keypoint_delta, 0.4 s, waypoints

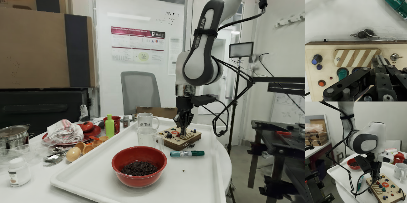R 139 251 619, 1 100 -2, -72 -1 -69, 0. Camera 312, 0 17 98, 100 -1 0

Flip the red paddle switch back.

R490504511497499505497499505
